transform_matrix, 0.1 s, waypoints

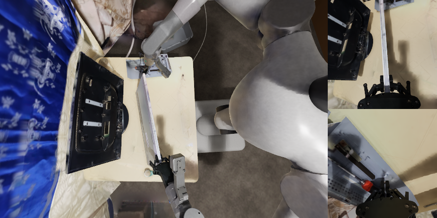R 439 -358 42, 20 -6 -98, 50 86 5, 3. L 384 157 242, 34 -63 -69, -93 -13 -34, 12. Camera 355 61 839, -1 -20 -98, -100 7 0
right matrix: -0.840 0.505 0.199 0.439 0.503 0.862 -0.062 -0.358 -0.203 0.047 -0.978 0.042; gripper: 0.003
left matrix: -0.128 -0.931 0.343 0.384 -0.763 -0.128 -0.633 0.157 0.633 -0.342 -0.694 0.242; gripper: 0.012

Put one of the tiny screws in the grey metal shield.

right matrix: -0.841 0.504 0.197 0.441 0.503 0.862 -0.059 -0.360 -0.200 0.050 -0.979 0.030; gripper: 0.000
left matrix: -0.125 -0.931 0.343 0.384 -0.764 -0.130 -0.632 0.156 0.633 -0.341 -0.695 0.243; gripper: 0.000
